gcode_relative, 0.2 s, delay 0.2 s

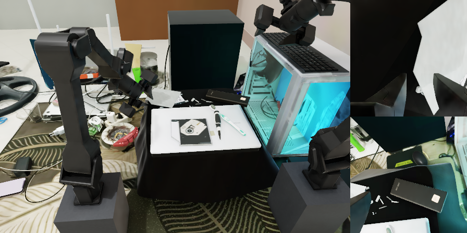R 341 -242 281, 68 20 -70, -8 -94 -34, 86. L 386 162 34, 42 -48 -77, 52 -57 64, 23. Camera -363 105 518, 80 -5 -60, -7 -100 -1

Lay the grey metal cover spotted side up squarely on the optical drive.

T1 G91 G1 X-2.5 Y5.0 Z0.5 A1.8 B1.2 C-0.5 S86.0
T2 G91 G1 X1.5 Y-1.7 Z-1.9 A0.0 B0.0 C0.0 S23.0
